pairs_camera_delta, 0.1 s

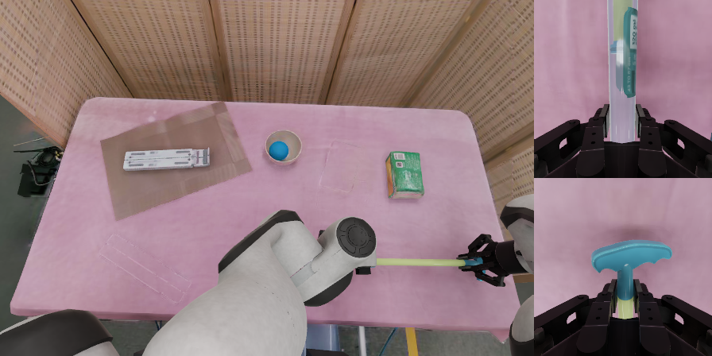R 546 233 791, -31 37 88, -1 92 -40, 17. L 145 222 778, -1 38 92, -2 92 -38, 27. Camera 869, 1 -39 -92

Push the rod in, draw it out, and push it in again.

R: position x=+0 y=+0 z=+0 rotation rx=+0.0 ry=+0.1 rz=+0.0 grip=-17 | L: grip=-27
